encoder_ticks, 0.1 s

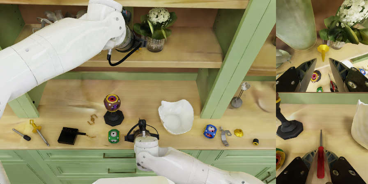R joints -52 -59 22 -106 91 20 -72, 500 -45 16, 68 2 -73, 2 -100 0, 16. L joints -46 -73 32 -73 -160 41 35, 626 1 428, 68 -21 -71, -30 -96 0, 34. Camera 2 2 909, 65 -4 -76, -3 -100 2
1453,1373,2295,843,3084,2274,1224,16,1521,1217,2418,1214,230,2514,2445,34

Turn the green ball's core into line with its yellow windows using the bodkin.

1452,1369,2293,851,3081,2272,1221,36,1522,1213,2416,1221,230,2516,2444,34
